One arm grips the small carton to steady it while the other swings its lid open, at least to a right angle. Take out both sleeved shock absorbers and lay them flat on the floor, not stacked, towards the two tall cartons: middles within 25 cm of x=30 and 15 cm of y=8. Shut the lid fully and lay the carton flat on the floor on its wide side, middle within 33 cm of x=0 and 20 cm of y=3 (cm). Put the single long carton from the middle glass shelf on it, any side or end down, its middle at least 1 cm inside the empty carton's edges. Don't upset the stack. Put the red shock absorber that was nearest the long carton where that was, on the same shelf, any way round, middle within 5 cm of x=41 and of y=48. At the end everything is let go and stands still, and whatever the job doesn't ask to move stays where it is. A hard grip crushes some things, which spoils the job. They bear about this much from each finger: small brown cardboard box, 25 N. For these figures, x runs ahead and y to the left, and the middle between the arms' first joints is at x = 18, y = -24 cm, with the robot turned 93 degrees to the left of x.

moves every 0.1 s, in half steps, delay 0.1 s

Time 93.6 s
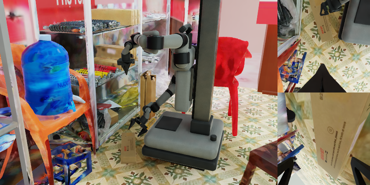C521 R491745687438571466574567505088e576658740 L482627667502600508597500477000e524563592

R503502501
hold
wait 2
R498496501503498501500e499498503
R493488503506492504500e494494507
R484476504511484511500e489488515
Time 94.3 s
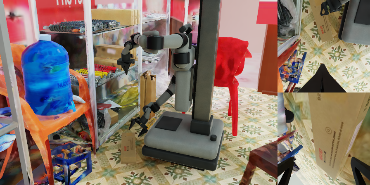C521 R491745687439572466575566506088e575657741 L482627667502600508597500477000e524563592

R476464509516474520500e483478524
R468448506521464526500e480472531
R465438509527456530500e476464537
R468432512531452531500e473454540
R475432514536446533500e470446546
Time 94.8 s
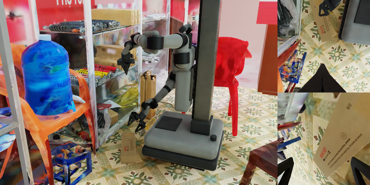C521 R487736690437568462557573537088e571651748 L482627667502600508597500477000e524563592

R482432520543440533500e470438546
R490434525547438533500e473430547
R497436536550436535500e476422548
R506442545555434530500e479414545
R513446557558434529500e482408543
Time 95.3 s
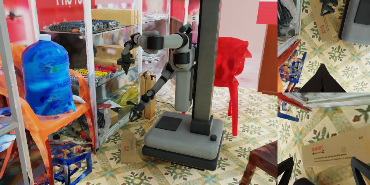C521 R486722695441568456505557582088e565634758 L482627667502600508597500477000e524563592

R515446567560434528500e487402539
R517448579563436525500e494400534
R520448591564440522500e501398530
R518444598566444522500e507398523
R519442604565446520500e513398518
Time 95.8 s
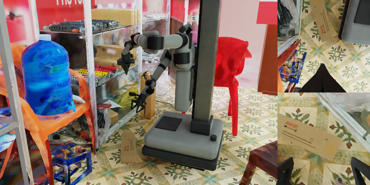C521 R492710714448578466449503586088e563611767 L482627667502600508597500477000e524563592

R514438608565450518500e520402512
R510432610565456518500e524406508
R510428603562460517500e529412502
R509426595557464515500e532418499
R504424588553468514500e535426495
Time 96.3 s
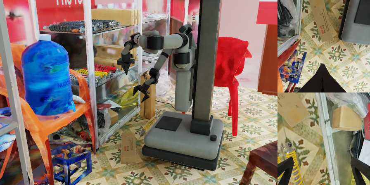C521 R497696740445583490424455547088e568589769 L482627667502600508597500477000e524563592

R504426578548472514500e536436493
R505432564544476513500e533444492
R504438554538480511500e531454490
R501442542531484509500e529462491
R500450532526488507500e525470493
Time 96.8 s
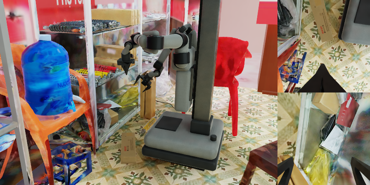C521 R498680758436576508424436510088e576575768 L482627667502600508597500477000e524563592

R502466521519490505500e517480494
R502482510511494502500e509488496
R501492502e504496499
R499498496
R500500496
